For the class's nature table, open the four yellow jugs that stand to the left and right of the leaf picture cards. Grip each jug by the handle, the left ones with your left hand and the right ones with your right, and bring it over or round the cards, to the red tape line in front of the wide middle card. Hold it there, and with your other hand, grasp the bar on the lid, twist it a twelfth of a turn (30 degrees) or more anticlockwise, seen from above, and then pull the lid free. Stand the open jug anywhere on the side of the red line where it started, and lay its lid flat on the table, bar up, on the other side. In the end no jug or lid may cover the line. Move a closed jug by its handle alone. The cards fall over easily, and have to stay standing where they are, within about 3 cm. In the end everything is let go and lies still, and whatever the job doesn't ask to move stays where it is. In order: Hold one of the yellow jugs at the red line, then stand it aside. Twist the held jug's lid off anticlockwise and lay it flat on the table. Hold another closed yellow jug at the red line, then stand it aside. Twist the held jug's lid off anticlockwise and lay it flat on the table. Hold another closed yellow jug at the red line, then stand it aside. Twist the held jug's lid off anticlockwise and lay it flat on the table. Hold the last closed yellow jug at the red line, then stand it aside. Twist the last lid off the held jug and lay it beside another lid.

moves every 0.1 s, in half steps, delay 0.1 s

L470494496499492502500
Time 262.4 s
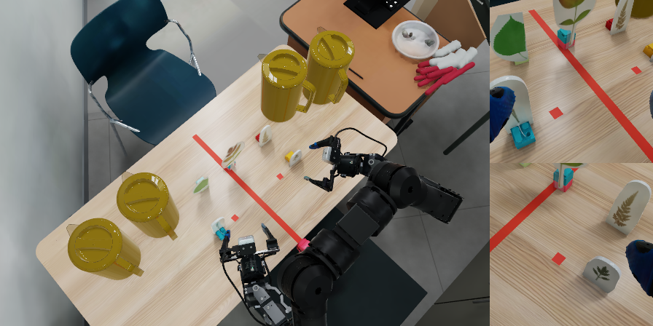C569 R543810366413544523521490597093e627770319 L497806314485532593598492519092e535770225

L442486491501482503500
L444484492501484505500
L445488491501484503481e480502498
L434486489499480502481e477504500
L427484486498480503489
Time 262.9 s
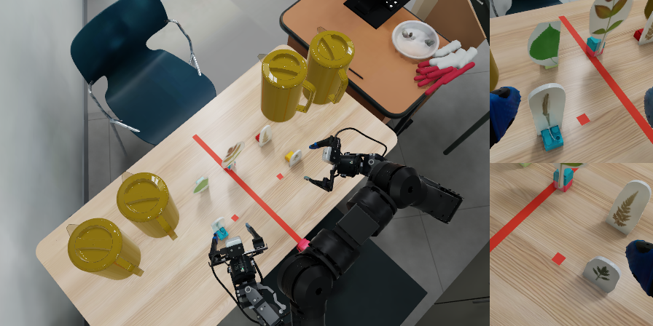C569 R543810366413544523521490597093e627770319 L484803312472532591595494531080e533771226

L428482487500480504483
L428484485500478504484
L429484486500478504490
L428482485500480504500
L429480486501480503500
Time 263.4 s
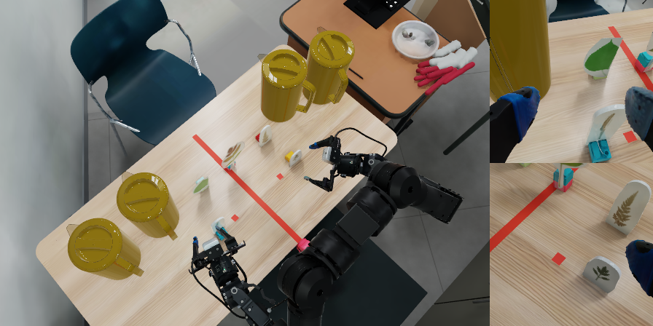C569 R543810366413544523521490597093e627770319 L465798309454532583587498549059e528774228

L437482485501482503500
L457488490499488502500
L466492491499490502500
L469492493501490503500
L470492491502490501500
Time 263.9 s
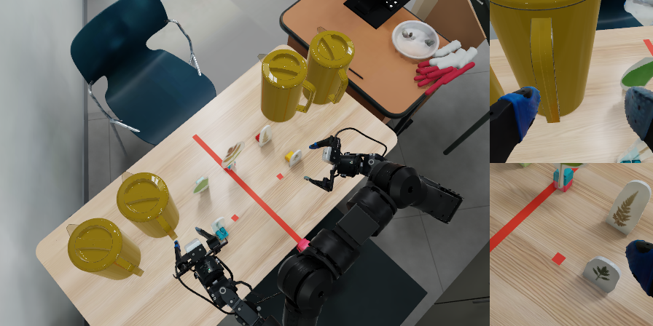C569 R543810366413544523521490597093e627770319 L454795306445531577581499558059e523776230

L475494495500492500500
L480496495
L483496497500496500500
L484496495
L486496496500496500500
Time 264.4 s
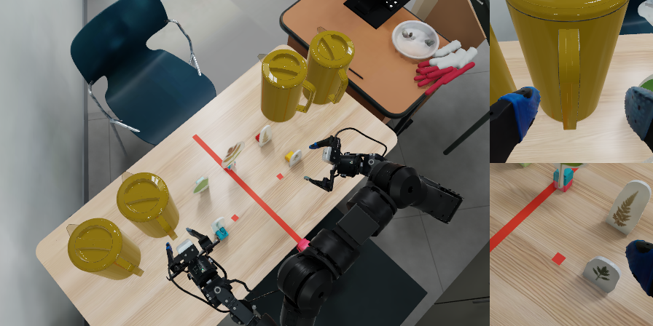C569 R543810366413544523521490597093e627770319 L449794305441531574578500563059e521777231

L484496495499494502500
L490498497
L497500498
hold
hold
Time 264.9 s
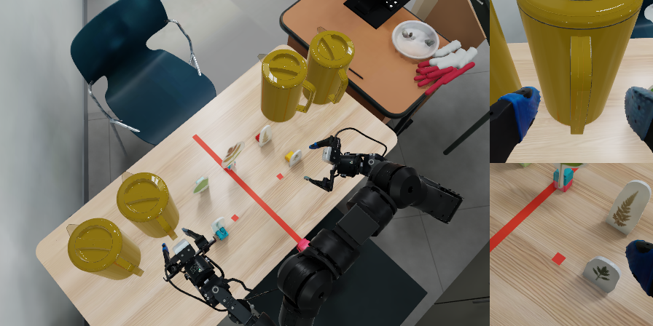C569 R543810366413544523521490597093e627770319 L446793305438531573576500565059e518778233

hold
L485522517496500495500
L470540535489500491500
L469538537489502491500
L466532541491502492500
L463534543487500490500
L474520531492500493500
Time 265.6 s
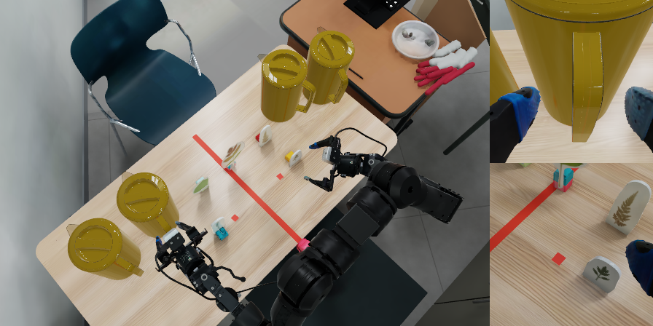C569 R543810366413544523521490597093e627770319 L439801312441541570576500564059e511780238

L479510523496500495500
L482514522494500494500
L488508516497500498460
L498502508500500500460
L502504504501500498460
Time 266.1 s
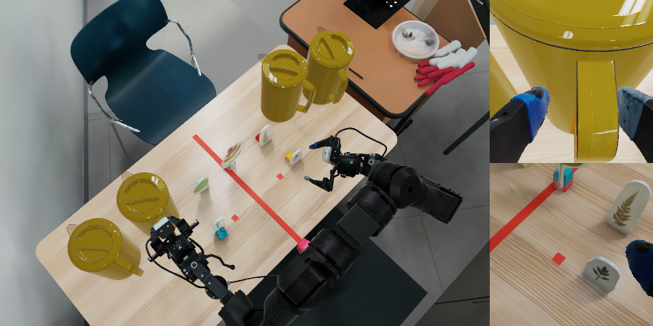C569 R543810366413544523521490597093e627770319 L435804317443546567576501565026e504781245

L502502504501500498474
L503502502501500498486
L503502502501500498486
L502502501501500498486
L501486503503500502490
L502474501
L501448503508500507490
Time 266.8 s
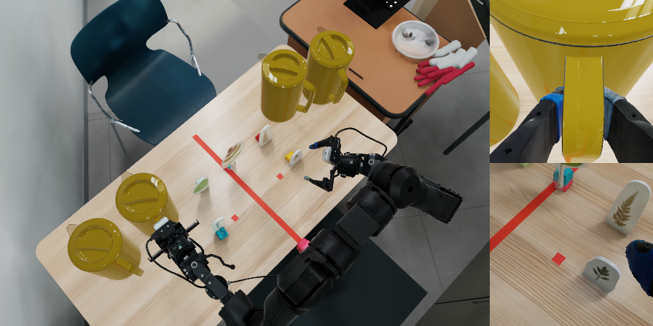C569 R543810366413544523521490597093e627770319 L435804317443547567576500565015e505781245

L500428504513502510490
L494434506512502512490
L490452506509500512490
L494472506507500509490
L494474506507502509490
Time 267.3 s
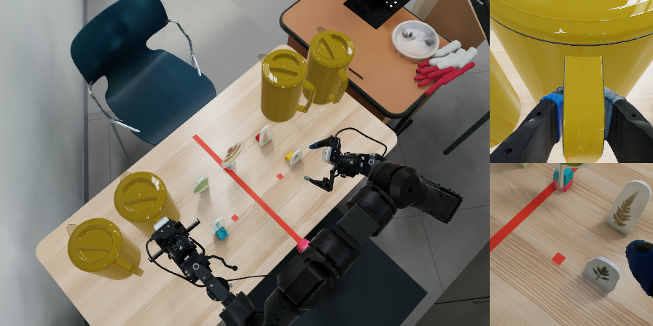C569 R543810366413544523521490597093e627770319 L436798316442545568576500565015e505780243

L496472507508502507490
L494472506508502507490
L494478506506500506490
L495484504
L498490503
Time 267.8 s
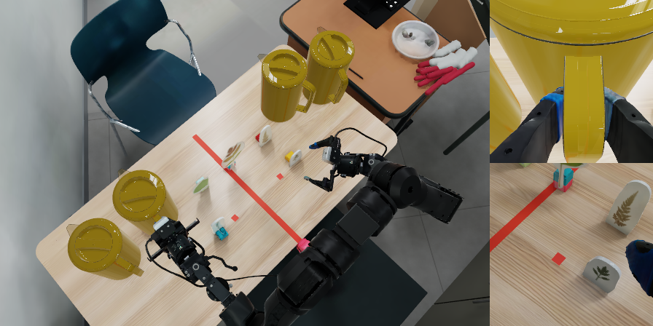C569 R543810366413544523521490597093e627770319 L435796317441542569576500565015e505780243

L500496500
hold
hold
hold
hold
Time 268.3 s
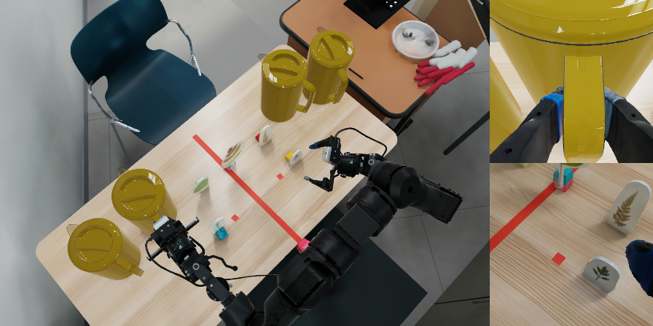C569 R543810366413544523521490597093e627770319 L435795317441541570576500565015e504779243

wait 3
R495494501498500499494 L510472499497508501490
R491486504498498496494 L521444496496514500490
R488482504 L520438498498514503490
R489480507499498497493 L523438500500516504490
R488482504498498496494e506492529 L531444500498518499490
R487478506498496496500e507490532 L533434499497518501490
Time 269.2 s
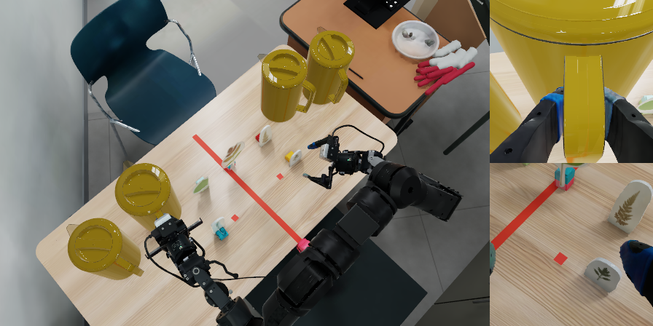C569 R542808366415548522520492598083e627770321 L440783316449542575583501556015e502776239

R490486501 L522450499499512502490
R489484503499498497492 L527456502499514502490
R488480504499498495492 L537454504498518499490
R484474507499498495495 L544438505500522500490
R489480507 L527454502502514501490
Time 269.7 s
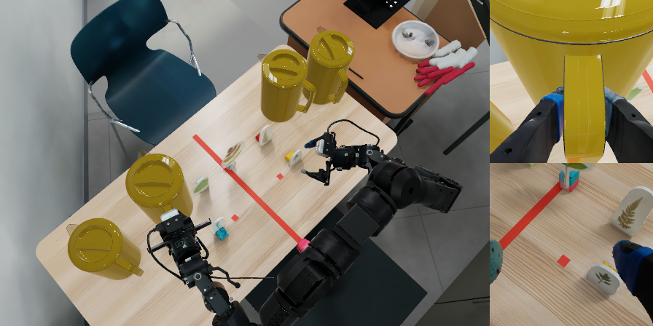C569 R539804367417553518518495598074e627770327 L449768317462543582591501542014e499770236

R489480507501498498492 L534466506499514502490
R487480506498498496492 L550468514498520499490
R484472507498498496495 L565458520500526500490
R490480506 L539468512502516501490
R490480506499498497492 L541484513502514501490e496508511
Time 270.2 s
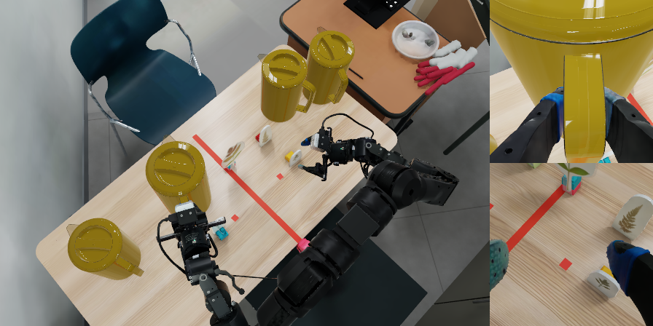C569 R536800368418555515516497599066e626770332 L461759320475543587596503526014e496767236

R488480504499498495492 L554492518501518498490e496512514
R484472507500498496500 L572488527502526497490
R487482502 L550492518501518498490
R488482500498498496492 L545506518500516500490
R488482500497498493492 L554516523499516497490e503522518
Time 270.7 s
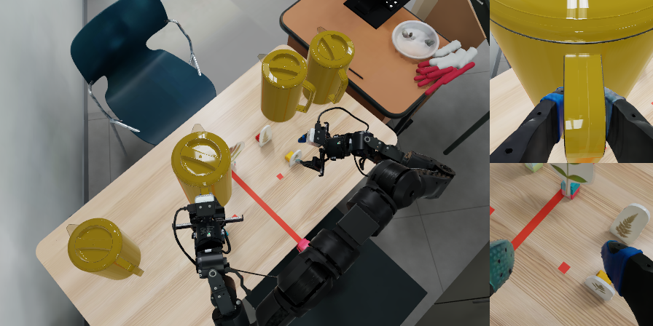C569 R534796369421560513516499599055e624770338 L473758325487543590599504512014e495768238

R485474502499496495500 L571520529500522496490e506528522
R488482500 L549512520502516497490
R490482501499498497493 L536528517501510498490
R488482500497498493493 L537544520501508498490
R486474501497498493500 L553560520499512495490
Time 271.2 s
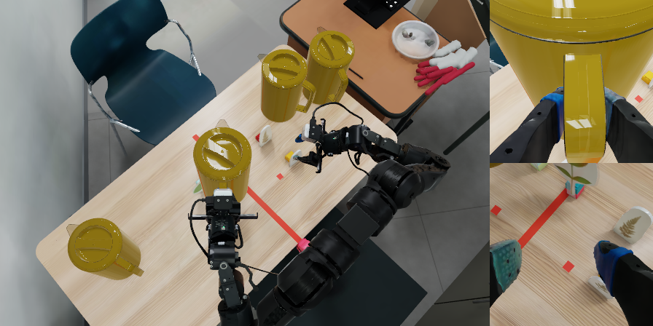C569 R531792369424564510514501599045e622770344 L485764330498543590600504501014e498772240

R488480500 L540542515500510493490
R491486499 L530546513500502493490
R494490499499498497500 L526556518
R494488499499498495500 L536572517499498495490
R496490500 L531550514500500493490
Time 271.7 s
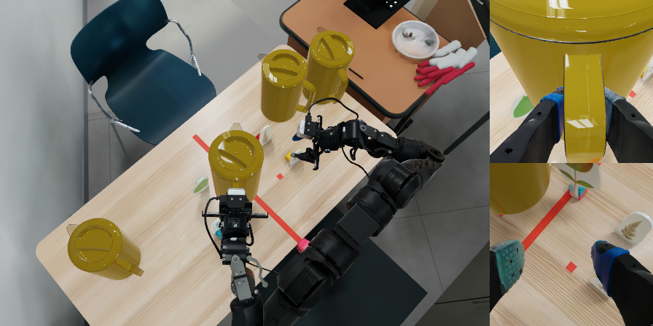C569 R530789369425566509514502599045e619770349 L491775333499543590600504499014e504778240

R494490499 L531548514500494493490
R494490499499500497500 L533554519502486497490
R492488498498500496500 L544568519501482494490
R494490499 L540544515501490491490
R494492499 L538546511501488491490
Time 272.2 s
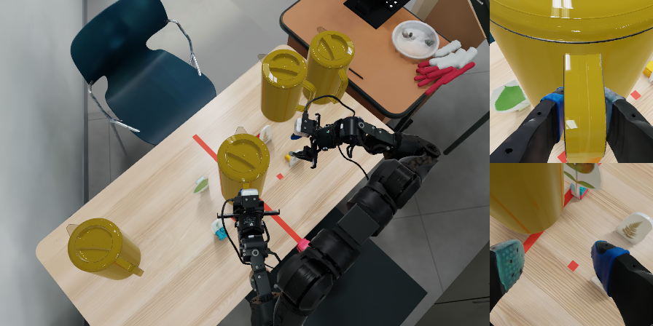C569 R528787369427568508514503599045e616769353 L498788337491543590600504508014e516783240

R494492499499498497500 L532558510499480497490
R492488498499498495500 L542570508497480493490
R470478491497500486500 L534560506498492492490
R447472483495502481500 L517542503501498494490
R431460480495500481500 L503538502
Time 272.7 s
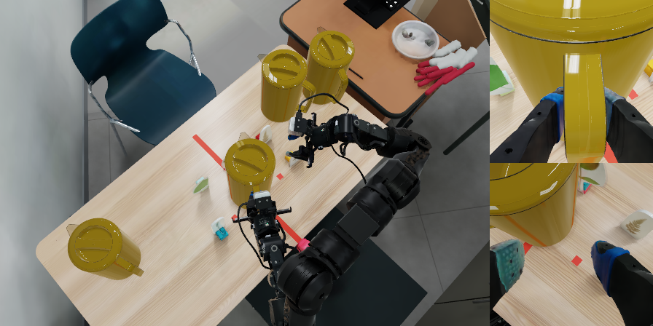C569 R523784366434575505514506599045e607769360 L504801339480542589598503520014e527785240

R454472487499498490500e430472551 L506528501
R453482486502500492500e438464542 L509518501
R452500483502504480500 L509512501
R438494475502500485500 L509512501
R463496487501500494500 L509512501
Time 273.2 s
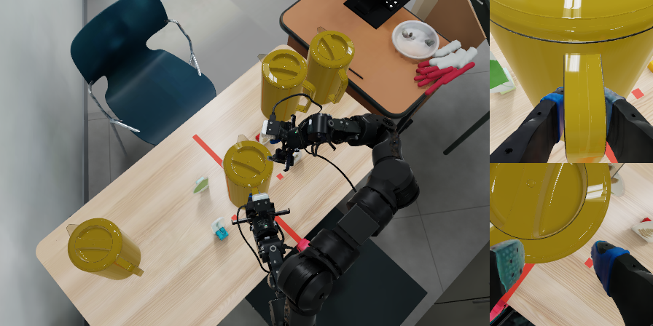C569 R511780362444582505515505599045e588765370 L503803339480541589598503521014e527784240

R475500492501502494500 L509512501
R473502491501504491500e463466515 L509514501
R469498486502502492500e459462515 L509514501
R475498492504502493500 L510514499
R477500491 L510514499495502497490
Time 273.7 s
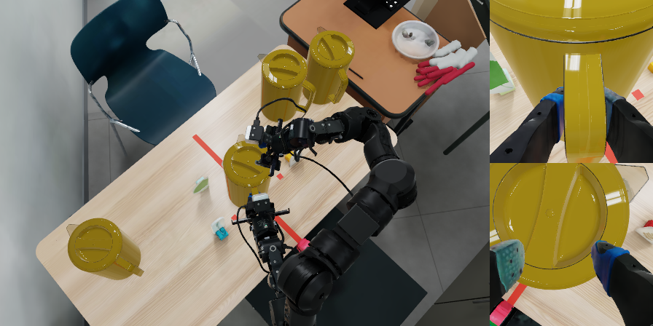C569 R504781359449586507518502598045e577759373 L503804339480541589598503521014e527784240

R484500492500500496500 L510514499495502497490
R487500495e483470509 L508514498e511502504
R484498495500502496500e485464510 L505512499e512502503
R487498499 L504510498
R487500499502502497500 L502508497
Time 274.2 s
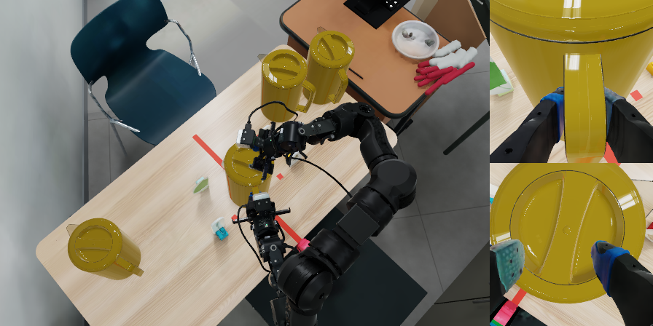C569 R501781357453588507518501598045e572755374 L504804340480541589598503521014e529785241

R493500496 L502508497
R496498500e498484503 L502508497
Re501486505 L501506498
R500498504 L501506498
R500500504 L501506498
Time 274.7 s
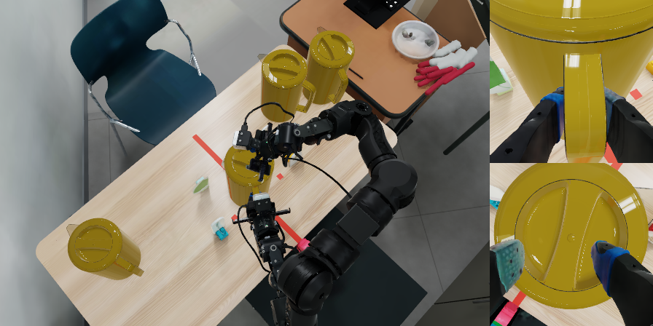C569 R499781356454588508518501598045e570752374 L504804340480541589598503520014e529785241

L501504498
L501504498
L499496502502498501493
L496494502502498501494
L499494502502500501494
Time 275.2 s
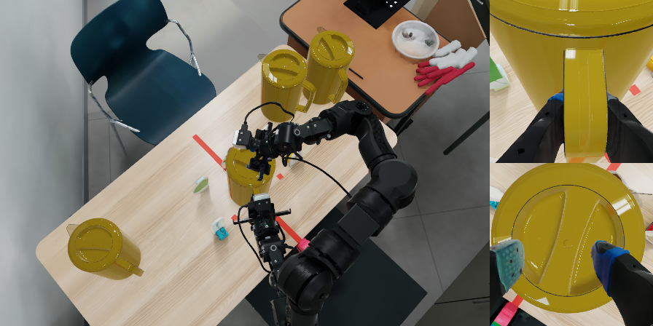C569 R499781356454588508518500598045e570753374 L504805339481543588598502520007e529785241

L499496502502500501494
L497496501
L497496501
hold
R498524508500508500500
R494546515500516500500
R497556510499510497500
R500552500
R500540496
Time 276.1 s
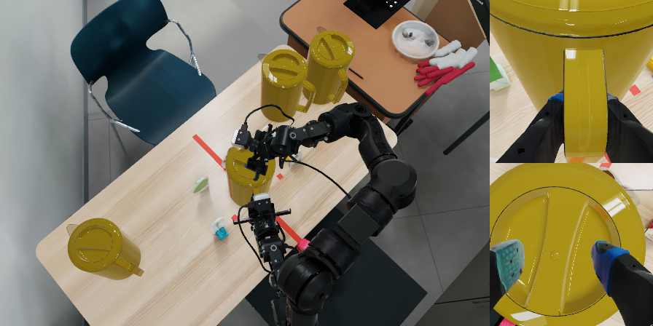C569 R498788359454588512526500597045e571755373 L504805339481543588598502520007e529785241

R501534494
R500520496498500499460
R502510497498500499460
R500504496500498500469
R500504500502500501480
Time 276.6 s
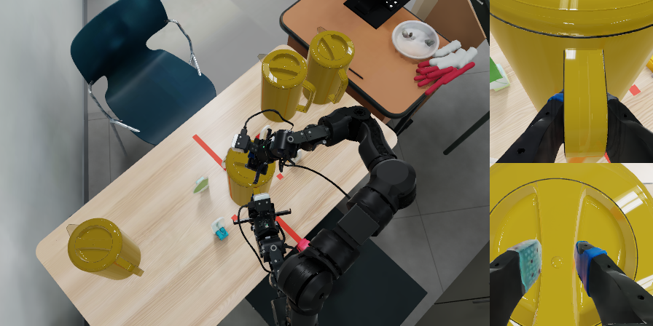C569 R498792358455588511525502597021e571758373 L505805339481543588598502520007e529785241

R500502500502500501480
R500504500500500500480
R501502498501484498490
R501502498500468500490
R503502499498462499490
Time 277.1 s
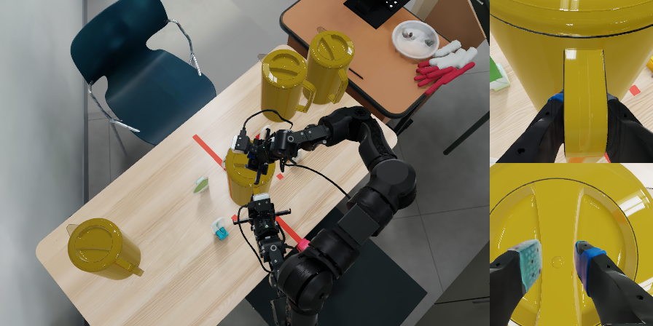C569 R498792358453588506514500599020e572758373 L504805339481543588598502520007e529785241

R503502499498462499490
R502502501498462499490
R502502501500464500490
R502500501501464498490
R502500501499462497490
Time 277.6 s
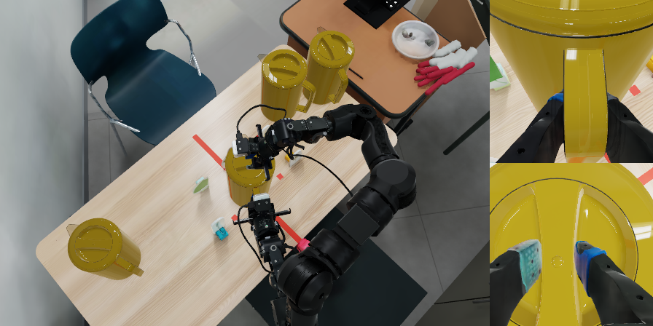C569 R497792357453588490478500598020e574757374 L504805339481543588598502520007e529785241

R503502502499462497490
R503502502501462498490
R502494501501478498490
R501488503
R501480503
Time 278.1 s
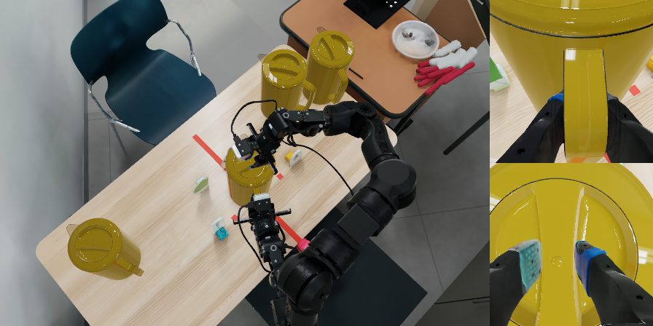C569 R498792356457588478456501590020e574755374 L505805339481543589598502520007e529785241

R499470502
R496458502
R493450503 L497502498
R492444502 L497506498
R496450500
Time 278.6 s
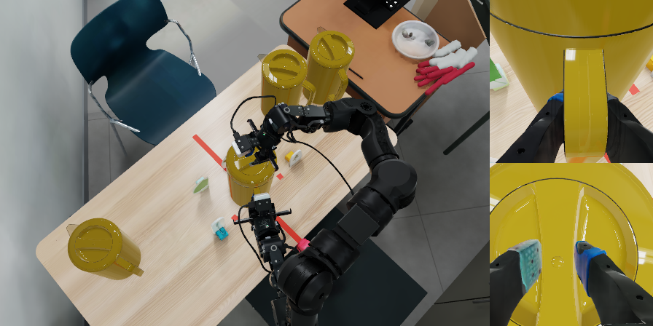C569 R499786357459589478456502590020e573752375 L505805339481543588598502520007e529785241

R496466500
R495480497
R497492493
R497492493
R497492493
R497492493
R496492495
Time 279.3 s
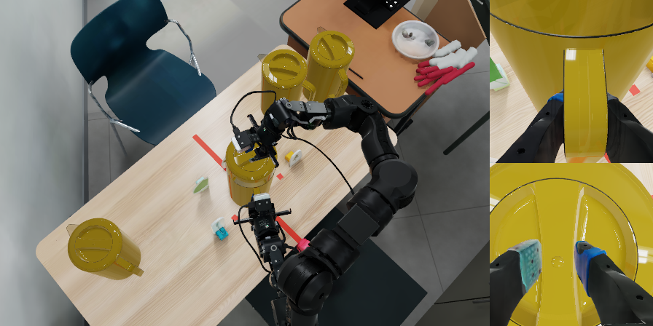C569 R498782358459589479456501590020e573750375 L505805339481543588598502520007e529785241

R497496498
hold
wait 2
R519500523499514502490
R538500546498526503490
R539502549498524503490
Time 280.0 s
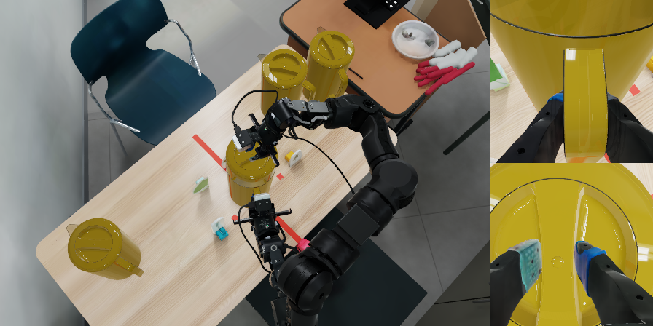C569 R500780360456588481461500592020e574750376 L505805339481543588598502520007e529785241

R539508544496524502490
R541506548495528504490
R543508549497528501490
R541506548497530501490
R543506549496534502490
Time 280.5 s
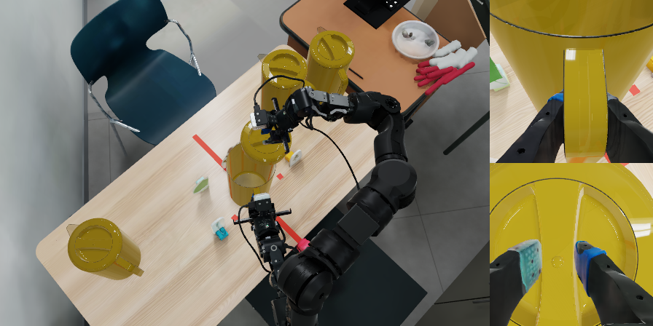C569 R510781373450586491485502599020e589750376 L505805339481543588598502520007e529785241

R535506539499526502490
R534508537497526501490
R537510543496532502490
R547518554496542500490e541510485
R542520546497542498490e534514486
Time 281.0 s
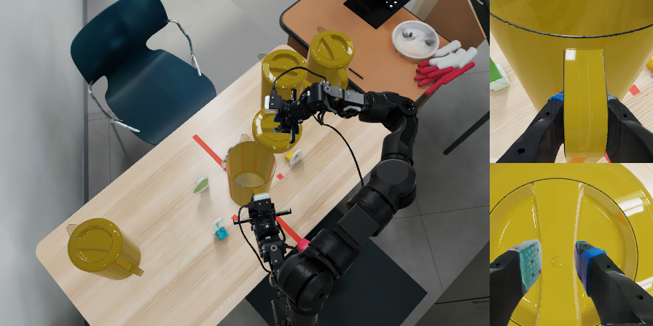C569 R520782385448585504515505599020e599749374 L505805339481543588598502520007e529785241

R536530533497540498490 L498474499
R537536531496540495490 L498448499
R530534520496532495490 L486426496504510500494
R522530513498526496490 L472412497512518500494
R518530509498522496490e508520491 L460410493511520504494
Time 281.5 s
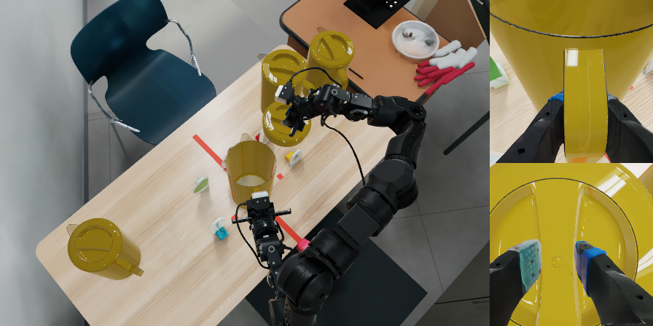C569 R526788391452586515542508590020e604751372 L504799338486546588599500516007e526785241

R515522506499514497490e502522492 L473436495509512505494
R511522502498514499490 L478438494510512503494
R513526501497518498490 L477432488507516500494
R518532501497520498490 L464418486509518505494
R513524501499512497490 L471436490509512505494
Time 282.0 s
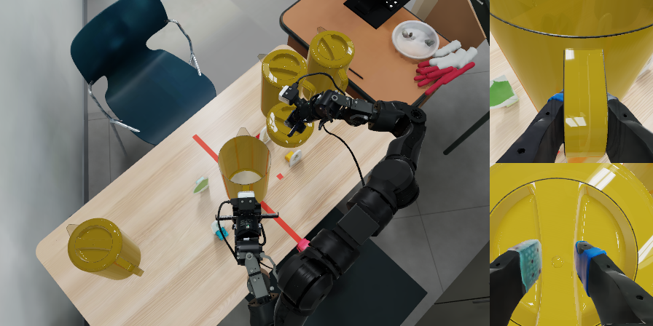C569 R529794392456587522558509581020e605755370 L495783334499543590600499501007e513781240

R518528501499512497490 L476440490507506504494
R521534503499518497490e510520487 L475436487
R528540500498522496490e512526484 L468418488505504503494
R516528496497514498490 L479436492507504504494
R520532493497514498490 L470446491505498503494
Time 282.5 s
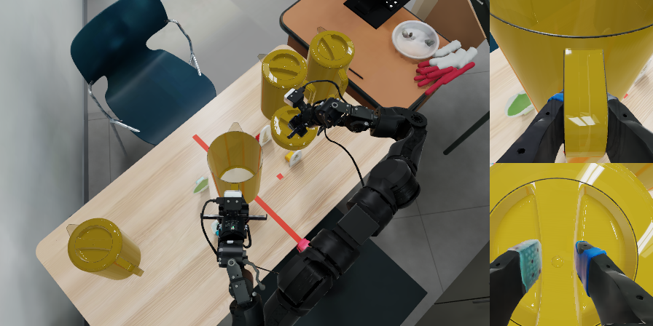C569 R533801392461588526568509572020e607758367 L489769331502542591600500498007e502776240

R528538496499518502490 L462446486502492501494
R537550492497520498490 L449432484505490503494
R531536495498514496490e517520480 L464448490505494503494
R532532493498512499490e520520475 L456466492505488503494
R538538488499514502490 L440474492503484502494e487500513
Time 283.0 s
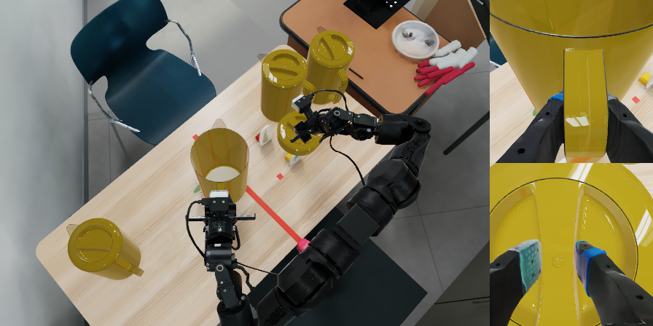C569 R539808392464588530577510563020e611760364 L481760328497542591600501503007e496772240

R551550481498516496490 L425472490503478502494e484498519
R540534487499510497490 L448474494506484501494
R535524488501506498490 L451484496506486501494
R539524489502506497490e526510469 L438496498504482500494
R548530482500508496490e528512461 L420500497504476500494
